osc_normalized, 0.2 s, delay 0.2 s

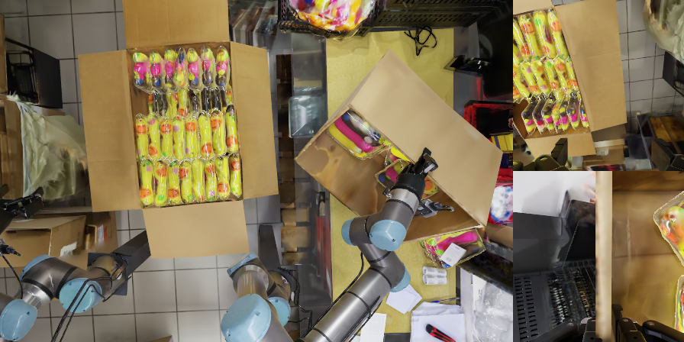R 568 -699 503, 70 -47 -53, -43 31 -85, 13. L 376 391 568, 49 1 -87, 0 100 1, 88. Camera 521 -227 1491, -4 0 -100, 9 -100 -1

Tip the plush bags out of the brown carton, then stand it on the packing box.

[0.022, -0.002, -0.015, -0.064, -0.163, 0.135, 1.00, 0.000, 0.000, 0.000, 0.000, 0.000, 0.000, -1.00]
